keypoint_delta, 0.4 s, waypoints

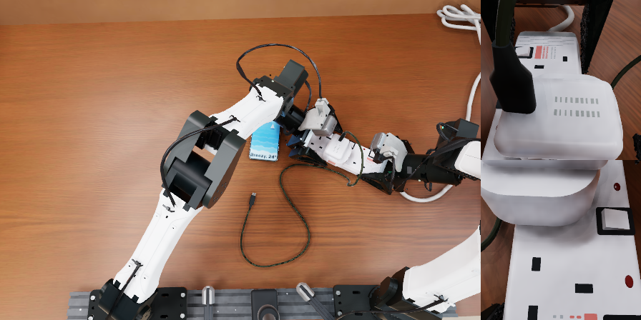R 286 752 253, -65 69 33, 46 2 89, 69. L 197 726 286, 81 40 -43, -47 0 -88, 88. Camera 770, -2 94 33, 100 2 0

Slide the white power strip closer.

R500500500519501536481499464 L508498492497498494502501501
